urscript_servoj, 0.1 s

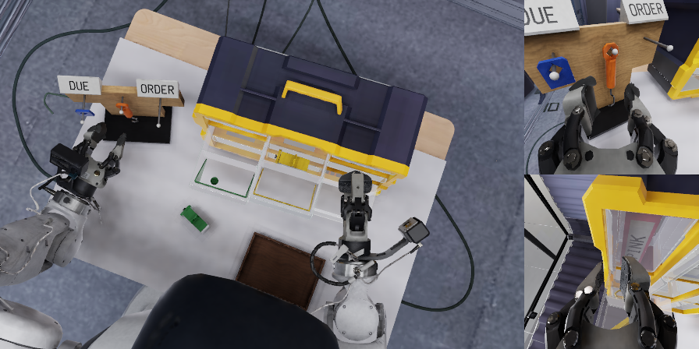R joints -102 -79 73 -98 0 -27 1, 419 -105 284, 93 32 20, 21 1 -98, 22. L joints 83 -44 -27 -62 25 8 66, 355 377 130, 99 -12 0, -12 -99 0, 36. Camera 204 -8 1376, 14 5 -99, 36 -93 0
servoj([-1.7861, -1.3801, 1.2819, -1.7092, -0.0053, -0.4683, 0.0087]) # right
rq_move(209) # right
servoj([1.4525, -0.7744, -0.4794, -1.0892, 0.4389, 0.1483, 1.1546]) # left
rq_move(178) # left

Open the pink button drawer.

servoj([-1.7634, -1.3821, 1.2863, -1.6975, 0.0037, -0.4581, 0.0134]) # right
rq_move(208) # right
rq_move(177) # left
